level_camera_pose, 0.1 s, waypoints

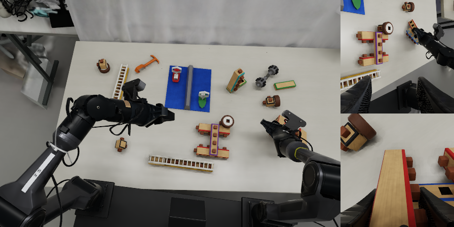R 454 883 315, 36 78 51, 79 4 -61, 43. L -7 632 261, 74 66 16, 68 -71 -19, 51. Camera 950, 2 92 39, 100 -2 0
R613721329536578551579504439043 L498658315574566516568429481051

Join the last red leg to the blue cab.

R614722328538577551580501440056 L498658315573566517568429481051
